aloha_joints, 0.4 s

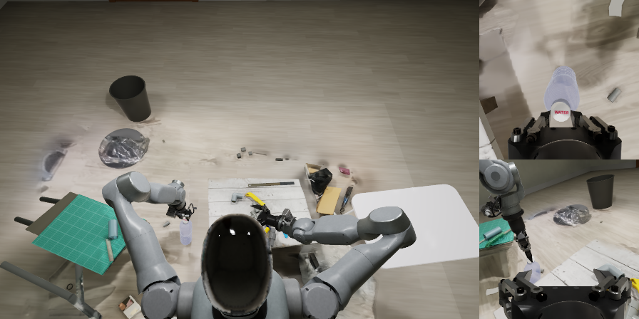R joints -145 -38 67 113 85 21 -1, 420 -15 165, 41 82 -40, 82 -53 -23, 96. L joints 133 61 -43 -87 40 -27 6, 443 303 6, -1 -1 -100, 25 97 -1, 30. Camera -96 -15 1413, 55 2 -84, 2 -100 -1
[2.316, 1.070, -0.756, -1.523, 0.690, -0.471, 0.102, 0.31, -2.525, -0.661, 1.168, 1.980, 1.487, 0.373, -0.011, 0.99]

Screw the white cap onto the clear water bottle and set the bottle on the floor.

[2.349, 1.078, -0.765, -1.493, 0.695, -0.453, 0.099, 0.00, -2.524, -0.661, 1.168, 1.981, 1.487, 0.373, -0.011, 1.00]
